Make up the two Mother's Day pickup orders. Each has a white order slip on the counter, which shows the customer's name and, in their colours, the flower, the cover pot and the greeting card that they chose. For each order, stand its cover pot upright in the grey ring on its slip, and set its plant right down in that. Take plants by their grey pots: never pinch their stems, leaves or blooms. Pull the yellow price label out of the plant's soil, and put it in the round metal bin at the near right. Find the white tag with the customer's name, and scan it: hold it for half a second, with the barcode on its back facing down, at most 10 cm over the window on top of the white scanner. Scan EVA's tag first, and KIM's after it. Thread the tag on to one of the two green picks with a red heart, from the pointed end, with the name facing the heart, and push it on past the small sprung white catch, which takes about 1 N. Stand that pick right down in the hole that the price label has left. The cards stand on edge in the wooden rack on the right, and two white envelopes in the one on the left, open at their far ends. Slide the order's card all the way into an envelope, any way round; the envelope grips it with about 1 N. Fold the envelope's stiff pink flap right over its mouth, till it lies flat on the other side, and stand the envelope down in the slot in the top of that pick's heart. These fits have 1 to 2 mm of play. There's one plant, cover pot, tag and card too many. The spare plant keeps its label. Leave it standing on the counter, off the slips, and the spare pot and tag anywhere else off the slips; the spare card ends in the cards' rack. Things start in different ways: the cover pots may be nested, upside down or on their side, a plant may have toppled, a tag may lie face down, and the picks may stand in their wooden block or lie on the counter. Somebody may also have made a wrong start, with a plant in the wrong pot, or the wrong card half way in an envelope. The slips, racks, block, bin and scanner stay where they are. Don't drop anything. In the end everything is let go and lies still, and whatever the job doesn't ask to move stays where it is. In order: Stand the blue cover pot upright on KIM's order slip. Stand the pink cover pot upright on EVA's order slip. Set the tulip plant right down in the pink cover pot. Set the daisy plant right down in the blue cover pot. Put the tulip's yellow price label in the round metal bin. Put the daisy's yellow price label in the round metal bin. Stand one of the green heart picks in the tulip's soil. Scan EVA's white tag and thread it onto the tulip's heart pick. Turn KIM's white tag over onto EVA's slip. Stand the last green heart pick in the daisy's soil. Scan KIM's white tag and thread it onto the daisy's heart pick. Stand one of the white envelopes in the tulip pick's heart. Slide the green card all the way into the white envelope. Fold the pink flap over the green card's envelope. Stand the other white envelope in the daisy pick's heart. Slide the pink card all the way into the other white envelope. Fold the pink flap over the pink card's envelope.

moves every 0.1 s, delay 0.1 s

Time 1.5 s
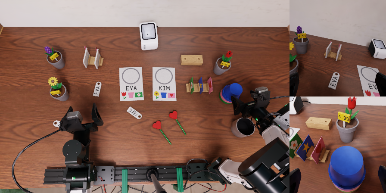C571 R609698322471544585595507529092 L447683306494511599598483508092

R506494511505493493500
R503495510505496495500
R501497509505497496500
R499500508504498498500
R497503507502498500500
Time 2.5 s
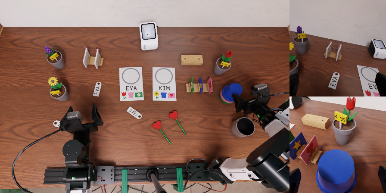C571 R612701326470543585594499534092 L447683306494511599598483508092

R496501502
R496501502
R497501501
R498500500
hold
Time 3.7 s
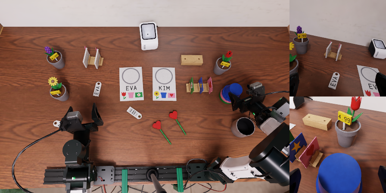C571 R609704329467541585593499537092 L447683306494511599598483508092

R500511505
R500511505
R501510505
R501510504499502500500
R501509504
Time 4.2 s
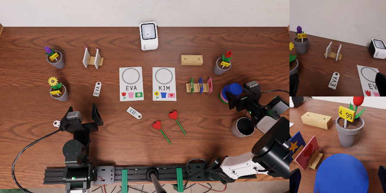C571 R608708331467541585593500537092 L447683306494511599598483508092

R501508502
R502505501
R503503500
R503502500
R503502500
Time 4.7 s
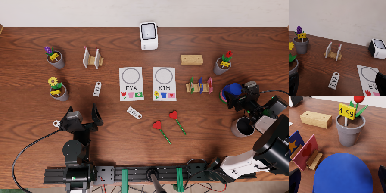C571 R608709332467541585593500536092 L447683306494511599598483508092

R503502500
R503502500
R502501500
hold
hold
hold
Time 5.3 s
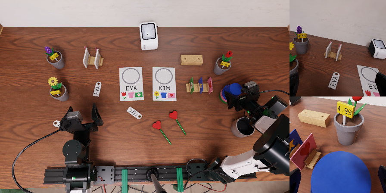C571 R608710332468542585594500535092 L447683306494511599598483508092

hold
R500500500500500500460
R500499500500499500460
R500499500500500500460
R500499500500499500460
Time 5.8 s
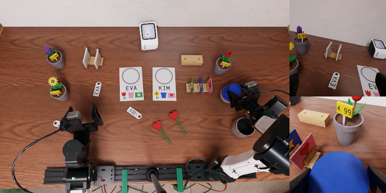C571 R608710332469542585594499535065 L447683306494511599598483508092

R500499500500499500460
R500499500500499500460
R500487501502500498490
R501475501505500496490
R500468501506500494490
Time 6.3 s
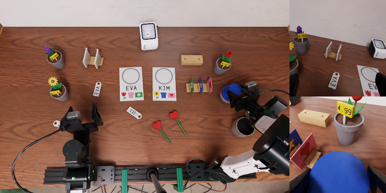C571 R608710332468542585594500535065 L447683306494511599598483508092

R500463501508500493490
R500469500506500494490
R499476499504500496490
R500484499503500497490
R501486501504500497490
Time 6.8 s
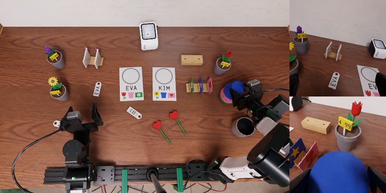C571 R608702332470540586594496535065 L447683306494511599598483508092

R501488501504500497490
R501488501503500497490
R501488501503500497490
R501488501504500497490
R501490501503500497490
R501495500
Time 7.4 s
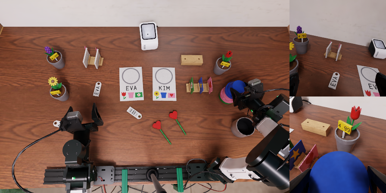C571 R608700332470539587594493535065 L447683306494511599598483508092

R500498500
hold
hold
R500485501503499499490 L507496501500503496500
R500470501505499497490 L514493502499506492500
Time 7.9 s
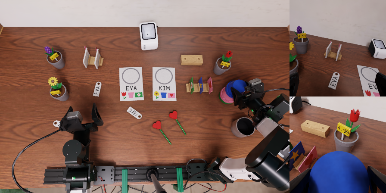C571 R608698332471538588593492535065 L447684306494511599598483508092

R500457502507499496490 L520489503499508488500
R501462504507498496490 L517483502501507488500
R495467505502498505490 L521477502503508485500
R486475503496497514490 L526475503503511481500
R477476502493497519490 L533474504502513478500
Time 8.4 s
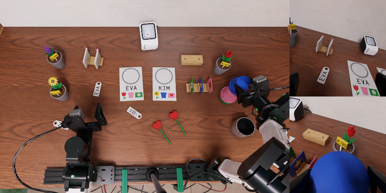C571 R606688331471536589593490535065 L453684307503516599596472502092

R469474504494496520490 L535475504500514477500
R469480503494497519490 L532477503500512479500
R473487502494499517490 L526478502501510482500
R475493500493499516490 L523478502502508484500
R475498498492500516490 L521478502502508485500
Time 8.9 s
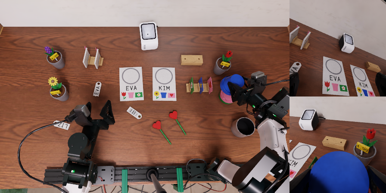C571 R596683331461536585592513537065 L464680309520515597587451490092

R468497497491499519490 L527477502501509483500
R460496497489499521490 L532475503500511480500
R468498498491500518490 L526477502500509483500
R468498497490500519490 L524478503499509483500
R466499497488501520490 L529476503500510481500
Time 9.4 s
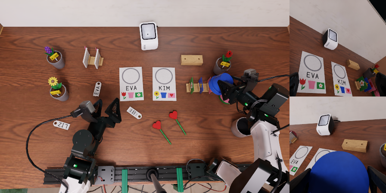C571 R584679330452534581587531538065 L473677310532513594576437483092

R470499498489501517490 L527477502500509484500
R469496499489501518490 L527479501499510483500
R466496499488501519490 L528476502500510481500
R470499498489501517490 L525478502500509484500
R470498498488502518490 L526481502499510483500
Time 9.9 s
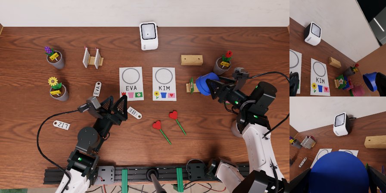C571 R568676329442531576576553537065 L483672311545506589559423476092

R467498499487502519490 L528477502500511482500
R471499499488502517490 L525481501499510484500
R471498499487503518490 L525483500497511484500
R468497500486503519490 L526479501498512481500
R473499500487503516490 L523479500499511484500
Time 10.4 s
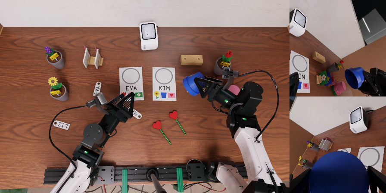C571 R554672328434525571563570534065 L491669312554499584541413472092

R472503502484503517490 L524483500498511483500
R468507504482503519490 L525482499499512481500
R476508504485503515490 L520486499498510486500
R476510504482504517490 L513492499497507492500
R472506504483504518490 L508488498500504494500
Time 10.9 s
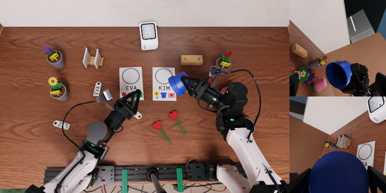C571 R540669327428519566546585526065 L499667313562491578522406472092

R477506504486503514490 L506487498502503496500
R478507505484504515490 L505487499502503497500
R474505506484504517490 L505487499502503497500
R469503504483503520490 L504488499502502497500
R473506505482503519490 L503492499
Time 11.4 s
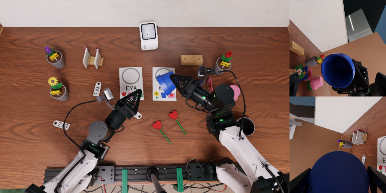C571 R529666326423512563530593519065 L500666313563490577518406473092

R481509506483504515490 L501496499
R486508506486504512490 L500498500
R489505505489504510490
R490505505491503508490
R492506505491503507490
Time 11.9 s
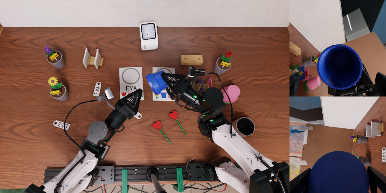C571 R519663325421503561509599507065 L500664313564488576516406471092

R493506506492503505490
R493505505493503505490
R493504505495503505490
R493503506495503505490
R495506506495503503490
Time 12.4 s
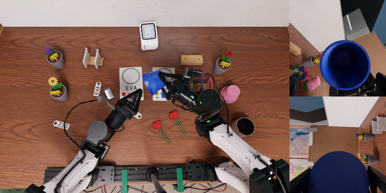C571 R516661324421500561502600503065 L500664313564488576516406471092

R497508507495503501490
R499507507497503500490
R499507507497502500490
R498507506497502500490
R498507506497502500490
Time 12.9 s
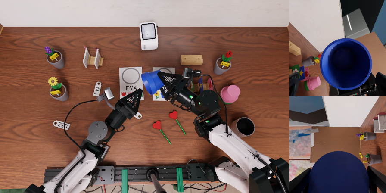C571 R515661324421500562500600500065 L500664313564488576516406471092

R499504505
R500501504
R500499502
R499497501
R499497500
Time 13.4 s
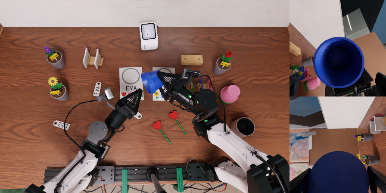C571 R515663326423502563500600497065 L500664313564488576516406471092

R499497500
R499497501
R499497501
R500497500
R500497500
R500497500
R500497500
R500498500
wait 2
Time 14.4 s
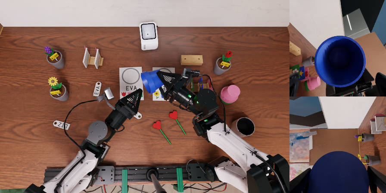C571 R515663326423501563500600498065 L500664313564488576516406471092

hold
L506498507
L511497512501501500500
L513497514
L512499511
L510498508
L508498506
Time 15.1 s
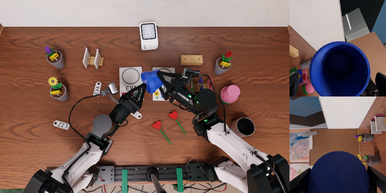C571 R515663326423501563500600498065 L504663318564487575516406471092

L507498506
L506499506500501500500
L506499506
L506499505
L504499503
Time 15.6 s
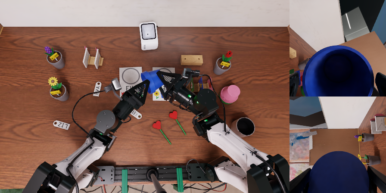C571 R515663326423501563500600498065 L507662320565487575515406470092

L502500501
hold
hold
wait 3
L501500500500500500460
L501500500500500500460
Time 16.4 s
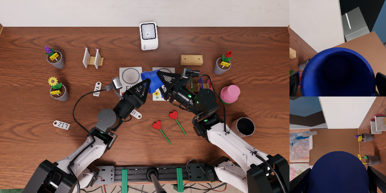C571 R515663326423501563500600498065 L507662321565487575515406470087

L501500500500500500460
L501500500500500500460
L501500500500500500460
hold
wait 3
R500500500500500500523
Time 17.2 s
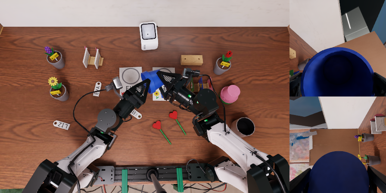C571 R515663326423501563500600498065 L508662321565487575515406470082

R500500500500500500523
R500500500500500500518
L497498501
L497498501
L497498501
R511502490 L498498501
R522504480 L499498500
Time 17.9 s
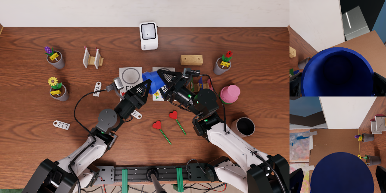C571 R515662326423501563500600499086 L508663321566487574515406470082

R530510471
R523517475496499498500 L498501500
R517518485497498494500 L498502500
R516518494499498491500 L499502499
R518516497503499488500 L499502499
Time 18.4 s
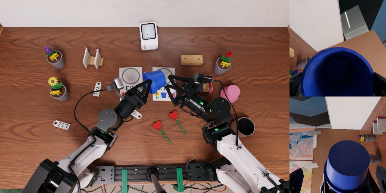C571 R525659320424499565500600502087 L509662321566487574515406470082

R518511497505498487500 L499502499
R523510496508498483505 L499502499
R529509496510498479505 L499502499
R533506496513498477500 L499502500
R535504496515496476500 L499502500
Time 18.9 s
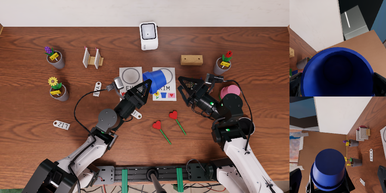C571 R536664320427511567519598503091 L509662321566487574515406470082

R535509497513495476500 L499502500
R533514498512494477500 L499502500
R523512498510494482500 L499502500
R525513498510494482500 L499502500
R531514498510495482500
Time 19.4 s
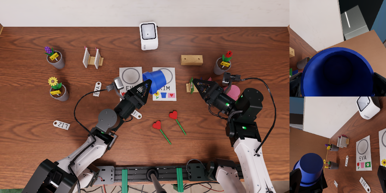C571 R552668321432523570543589512091 L509662321566487574515406470082

R527511499510495484500
R527511498510494483500
R530513498510494482500
R529513499510495484500
R529513499511495483500
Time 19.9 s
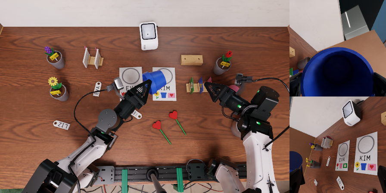C571 R567673321438532572560578518091 L509662321566487574515406470082

R532515498511495483500
R530514499510495484500
R531515499510495483500
R532516499511495482500
R530516499510496484500
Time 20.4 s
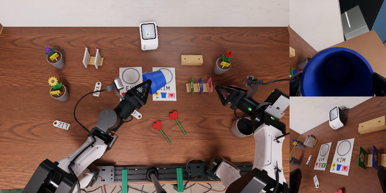C571 R581678321445537575574562524091 L509662321566487574515406470082

R530518498509496483500
R532519498508496483500
R530519498508497484500
R531522499508497483500
R533524499508497482500
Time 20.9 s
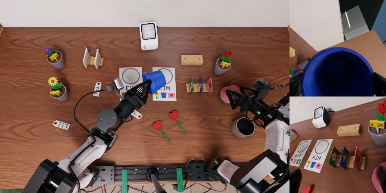C571 R594684321452541578585544529091 L509662321566487574515406470082

R529521500507498484500
R525527498506498484500
R522533496505498485500
R515534493502499490500
R506539496502499490500
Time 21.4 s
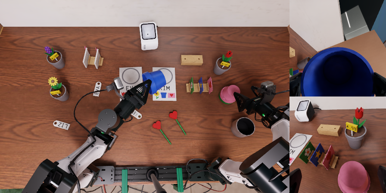C571 R608691323462542583593517534091 L509662321566487574515406470082

R501542500503498487500
R497542505500499493500
R494539508497500500500
R490530505495500504500 L502506505498500506490
R488525497494501508500 L504511509497501511490
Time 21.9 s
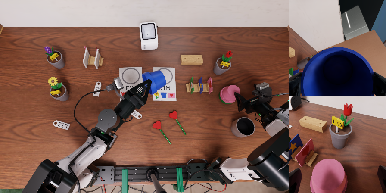C571 R614699328470540587593493535091 L508663321566489574516406471082

R488521493494501508500 L506507511499502512490
R488520493494500508500 L508492509503503508490
R488520493494500507500 L510490507503504507490
R488519493494500507500 L510493506502505507490
R490515494495500506500 L510493506502505506490
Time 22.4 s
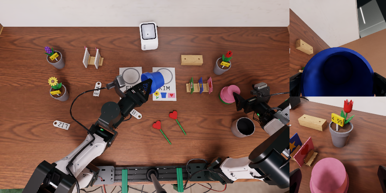C571 R613702328470541586594496535091 L508670324566504575531407478082

R494509497497500504500 L511491506503505506490
R496505498 L511493506502504506490
R497503499 L510494507501504506490
L509493505502504503490
L509491504502504501490
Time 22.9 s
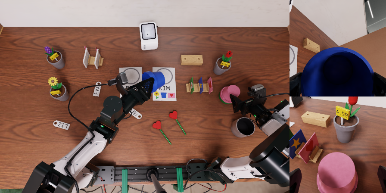C571 R611705327468543585594501535091 L509672326566512574539410479082

L508493503502503500490
L508493503502503499490
L507493503501503499490
L507493503501503499490
L506493502501503499490
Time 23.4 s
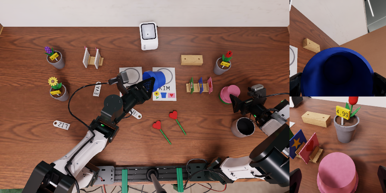C571 R611705327468543585594501535091 L510671326567512573540411478082

L504496501
L502499500
hold
hold
hold
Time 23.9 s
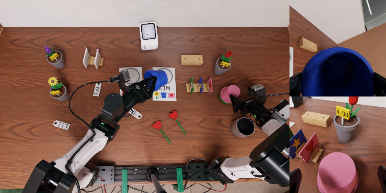C571 R611705327468543585594501535091 L512670327569511572539411476082

L504507507498500507490
L508514513496501514490
L512518517495502520490
L515517517497503521490
L516516518498504522490
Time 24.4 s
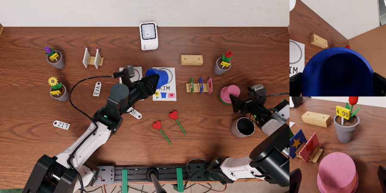C571 R611705327468543585594501535091 L514675331567527569551416484082

L515517519498504522490
L515518519498504523490
L515518520499503523490
L515518521499503523490
L515519522499503524490
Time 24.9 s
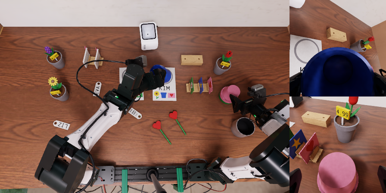C571 R611705327468543585594501535091 L520683339560553560573433487082

L514520522498503524490
L514520522498503524490
L513519522498503524490
L513519522499503524490
L512518521499503524490
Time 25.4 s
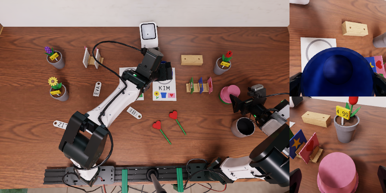C571 R611705327468543585594501535091 L526692348544574551589456487082

L511518519498503524490
L509519518498503525490
L508519517498503525490
L506522514498502525490
L504525512498502524490
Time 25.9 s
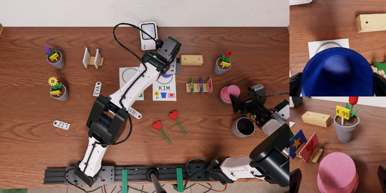C571 R611705327468543585594501535091 L531699356522588541597483484082

L502528507500501517490
L500527505503500510490
L498524501503499507490
L496523497501499506490
L496525493499500506490
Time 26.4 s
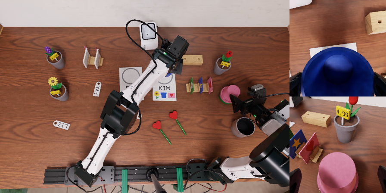C571 R611705327468543585594501535091 L533706360512590541598495483082

L496524493499500506490
L497523493499500506490
L497522493499500506490
L497523493499499506490
L496525493499499506490
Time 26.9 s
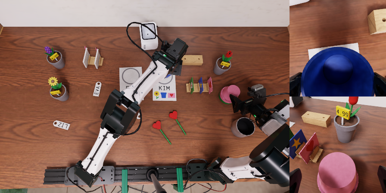C571 R611705327468543585594501535091 L533709360511590542598496483082

L496523492499499506490
L496521491498499506490
L496518492498500506490
L497516492499500505490
L497516492499500505490
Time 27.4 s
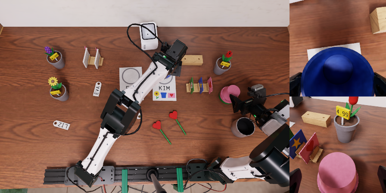C571 R611705327468543585594501535091 L533712360511590542598496483082

L497516492499499506490
L497510494499499505490
L498507497499499503490
L496505498
L497503499
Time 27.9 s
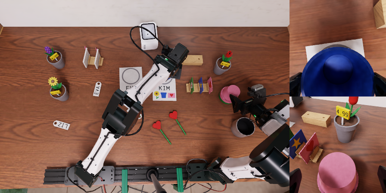C571 R611705327468543585594501535091 L533715359508591541598500482082

L497502499
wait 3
L500503501
L501505503499499499490
L502506503
L503503503
